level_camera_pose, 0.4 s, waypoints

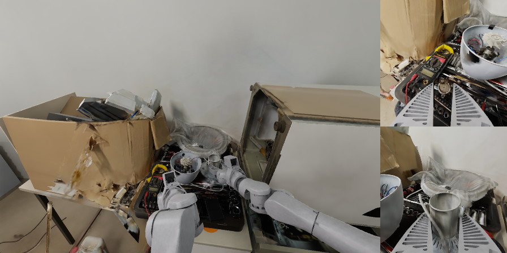R 134 581 643, -31 37 87, 94 0 34, 64. L -98 577 456, -26 67 69, 93 0 36, 41. Base. Camera 644, 0 47 88, 100 -1 0
R534645411469537587594500534064 L476644364474567569593500536041 B500500500

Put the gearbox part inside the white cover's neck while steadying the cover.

R534645411469538587594500534056 L477648366475568569593498536043
